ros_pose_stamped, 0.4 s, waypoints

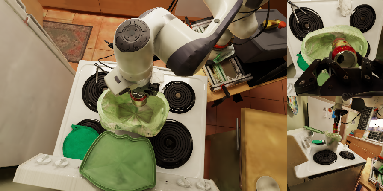R 574 266 322, -2 1 -100, -87 50 2, 66. Camera 624 474 961, -9 -29 -95, -95 31 0
pose: {position: {x: 0.5737, y: 0.2663, z: 0.3225}, orientation: {x: 0.501, y: -0.865, z: -0.008, w: 0.005}}
gripper: {position: 0.0656}

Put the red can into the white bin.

pose: {position: {x: 0.5982, y: 0.2645, z: 0.1691}, orientation: {x: 0.504, y: -0.864, z: -0.001, w: -0.001}}
gripper: {position: 0.0657}
